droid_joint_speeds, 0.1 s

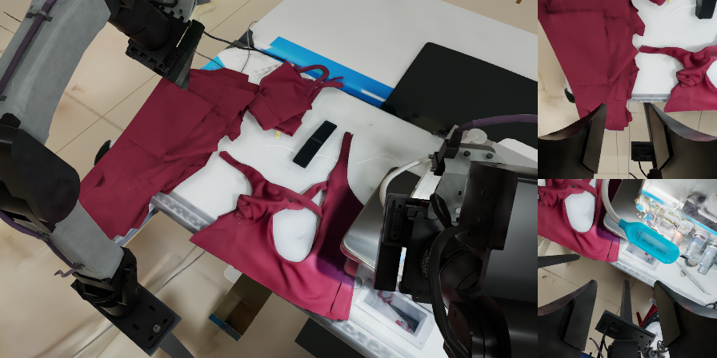R joints 28 65 87 -68 0 0, 228 -131 309, 60 32 -73, 47 -88 0, 67. L joints 21 89 101 -72 9 20, 318 354 275, 52 2 -86, -1 -100 -4, 50. Camera -17 -92 754, 45 32 -84, 58 -81 0

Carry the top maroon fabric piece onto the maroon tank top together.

[0.28, -0.04, -0.24, 0.37, 0.09, 0.04, 0.24, 0.07, 0.08, -0.04, 0.16, 0.05, 0.07, 0.42]
